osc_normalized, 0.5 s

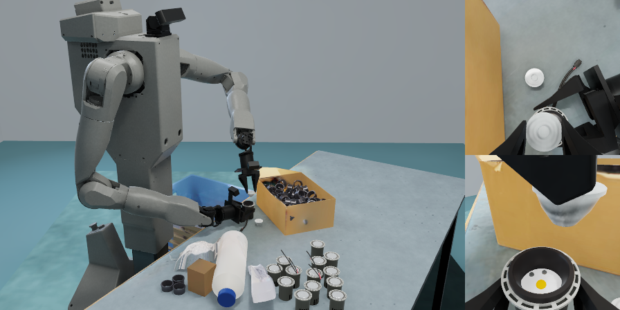R 419 102 44, 55 83 -11, 83 -56 0, 52. L 430 97 130, 29 -44 -85, -83 -55 0, 32. Camera 952 -1598 929, -31 89 -34, 94 33 0

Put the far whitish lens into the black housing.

[0.000, 0.000, 0.000, 0.000, 0.000, 0.000, 0.02, -0.007, 0.010, -0.104, -0.002, 0.003, -0.001, 0.40]
